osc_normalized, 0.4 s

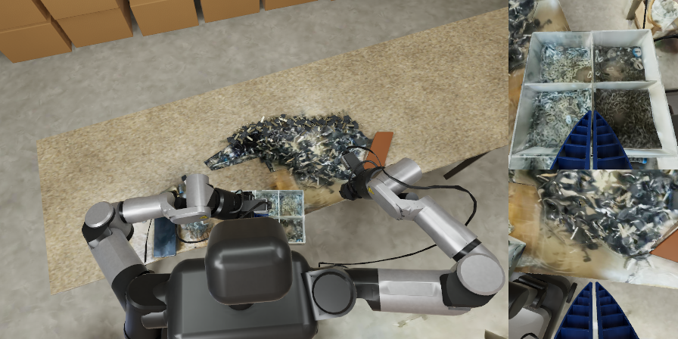R 309 -359 114, 31 12 -94, 38 -93 0, 4. L 249 -81 73, -7 -67 -74, -100 10 0, 2. Camera -19 -43 1171, 37 -2 -93, -9 -100 -2

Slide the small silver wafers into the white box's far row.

[0.000, 0.000, 0.000, 0.000, 0.000, 0.000, 0.95, 0.118, 0.095, 0.003, -0.005, -0.005, 0.085, 1.00]
